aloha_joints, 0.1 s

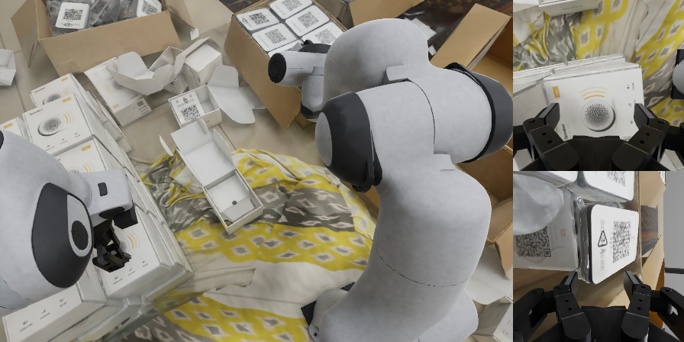R joints -7 29 -11 -107 -81 137 -3, 647 -516 187, 22 -81 -54, 0 -55 83, 55. L joints 0 -39 1 -153 -1 113 45, 332 200 310, -1 -1 -100, -100 0 1, 85. Camera 111 6 865, 40 -18 -90, -39 -92 1
[-0.003, -0.688, 0.013, -2.671, -0.010, 1.967, 0.794, 1.00, -0.116, 0.508, -0.190, -1.873, -1.416, 2.397, -0.055, 0.64]

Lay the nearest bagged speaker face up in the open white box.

[-0.003, -0.688, 0.013, -2.671, -0.010, 1.967, 0.794, 1.00, -0.121, 0.533, -0.198, -1.858, -1.428, 2.412, -0.042, 0.65]
